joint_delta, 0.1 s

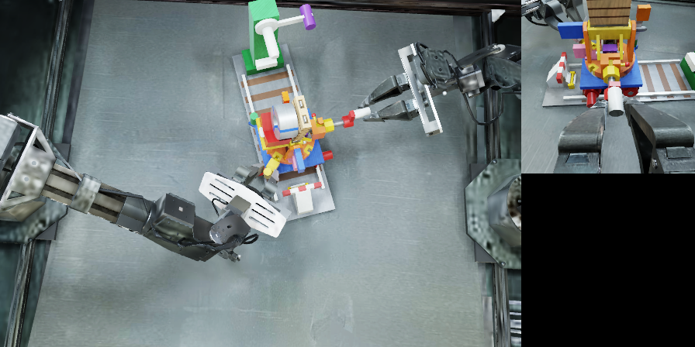R joints -62 -2 54 -94 -66 42, 145 -164 125, -26 89 -38, 96 28 0, 14. L joints -15 20 15 58 58 67, 39 1 85, 65 -35 -68, -47 -88 1, 15. Camera -184 7 948, 25 1 -97, 5 -100 1

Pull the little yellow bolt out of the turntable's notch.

R491541476501499485495 L500500500500500500499
